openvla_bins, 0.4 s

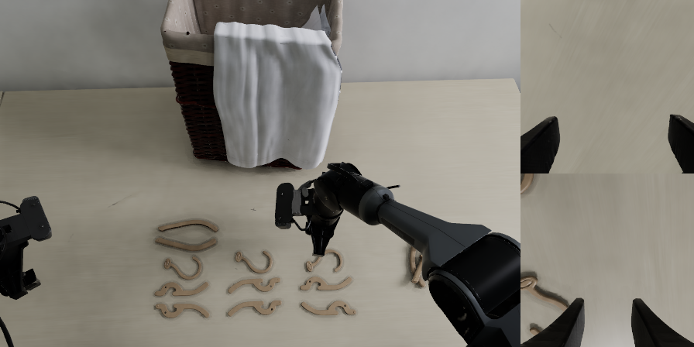R 116 101 837, -3 36 93, 16 -92 36, 33. L -431 166 738, -2 46 89, 54 75 -38, 79. Camera 855, 1 -48 -88

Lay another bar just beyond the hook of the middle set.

174 131 126 124 129 127 88 128 128 128 128 128 128 205
